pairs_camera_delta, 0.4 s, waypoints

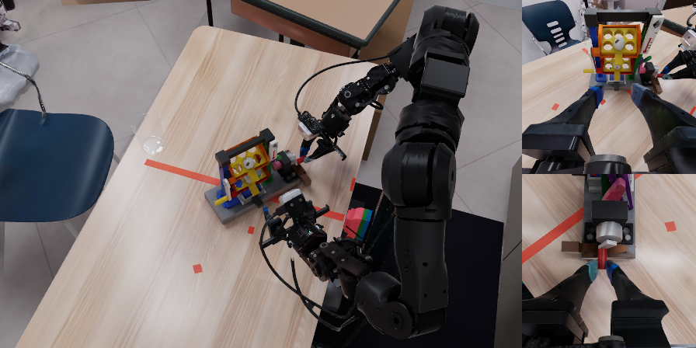R 113 -44 1342, -55 70 45, -54 -72 45, 12. L 32 68 1133, -50 -50 71, 85 -44 29, 39. Camera 1151, 0 -54 -84

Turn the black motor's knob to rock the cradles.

R: position x=-5 y=-7 z=+6 rotation rx=+0.3 ry=+0.3 rz=+0.3 grip=-12 | L: position x=+0 y=+0 z=+0 rotation rx=+0.0 ry=+0.1 rz=-0.1 grip=+1
